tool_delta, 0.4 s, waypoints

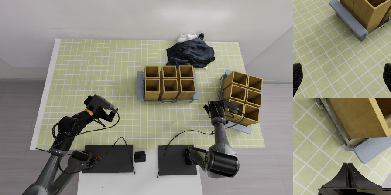R 428 873 208, 38 92 1, 63 -25 -73, 0. L -160 733 232, 40 71 58, 82 1 -57, 99. Camera 982, 4 94 35, 100 -4 0

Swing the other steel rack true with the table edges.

R497504518498498498500 L501500499500499500501
